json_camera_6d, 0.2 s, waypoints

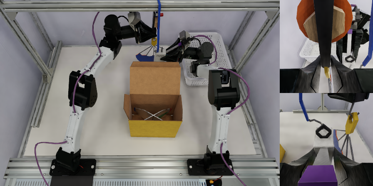R 113 -185 961, -100 -9 -3, 7 -87 49, 34. L 65 -280 908, 99 -16 -5, 13 91 -40, 18. Camera 954, -1 -51 -86
{"right": {"position": [0.113, -0.185, 0.961], "rotation": [0.068, -0.486, -0.871, 0.069, -0.869, 0.490], "gripper": 0.034}, "left": {"position": [0.065, -0.280, 0.908], "rotation": [-0.112, -0.389, -0.914, 0.130, 0.906, -0.402], "gripper": 0.018}}

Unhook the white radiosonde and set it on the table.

{"right": {"position": [0.119, -0.177, 0.973], "rotation": [0.068, -0.513, -0.856, 0.074, -0.853, 0.517], "gripper": 0.000}, "left": {"position": [0.065, -0.280, 0.909], "rotation": [-0.119, -0.381, -0.917, 0.125, 0.910, -0.395], "gripper": 0.000}}
